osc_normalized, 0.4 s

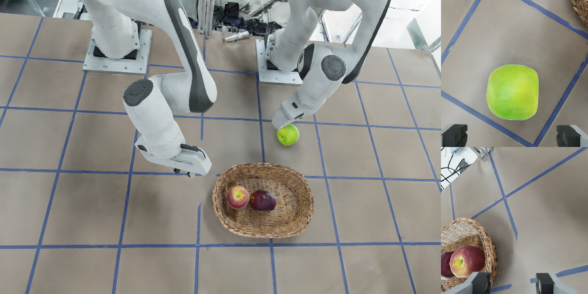R 599 -53 170, 33 33 -89, -32 -84 -43, 38. L 374 324 115, 0 0 -100, 51 -86 0, 76. Camera 809 -25 847, -40 11 -91, 0 99 12

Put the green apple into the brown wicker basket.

[0.000, 0.000, 0.000, 0.000, 0.000, 0.000, -0.03, 0.039, 0.009, -0.134, -0.002, 0.002, -0.078, -1.00]
